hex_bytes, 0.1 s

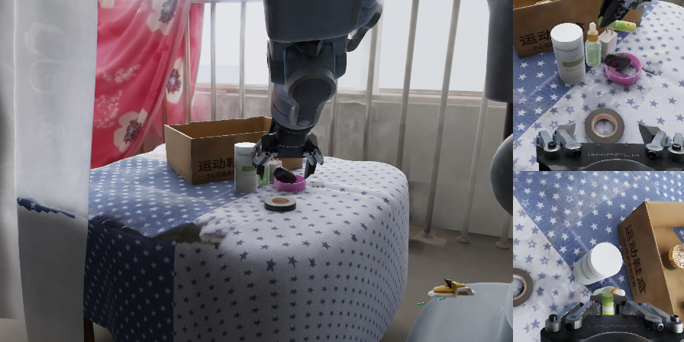R 34 174 921, -45 86 23, -26 -37 89, 14. L 50 226 777, -4 74 68, 100 0 7, 77. Camera 298, 0 27 96, 100 0 0

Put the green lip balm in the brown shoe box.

81B87979687C7E17D8FFF8008008008008008003F2
